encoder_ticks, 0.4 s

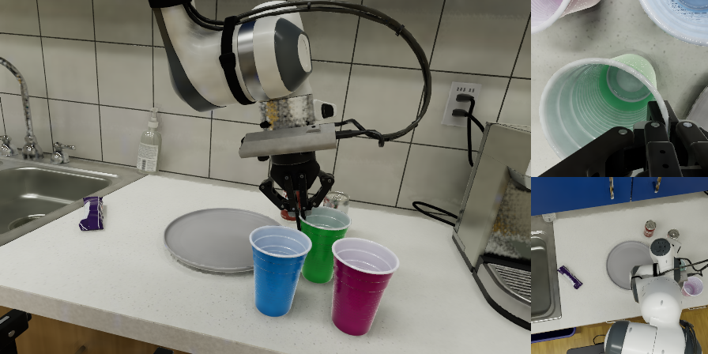R joints -3 15 -21 -135 -19 156 -9, 478 -241 101, 0 -25 -97, 0 97 -25, 6. Camera -28 -254 333, 94 16 -30, 19 -98 9
2017,2220,1809,508,1831,3818,1950,6

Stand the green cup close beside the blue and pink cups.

2018,2219,1811,506,1830,3818,1955,0
